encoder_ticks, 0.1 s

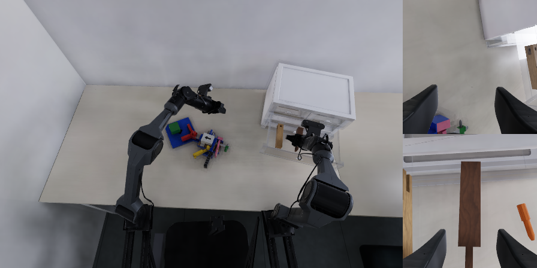R joints -29 85 -46 8 26 -10, 322 -415 138, 48 -15 -86, -32 -95 -1, 46. L joints -27 129 -112 -45 57 15, 454 -42 174, 14 -70 -70, -37 -69 62, 52. Camera -93 13 992, 46 2 -89, 3 -100 -1
1713,3013,1529,2139,2342,1933,46,1739,3521,774,1534,2693,2214,52

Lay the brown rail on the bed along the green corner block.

1714,3011,1529,2137,2353,1932,47,1739,3521,774,1534,2693,2214,52
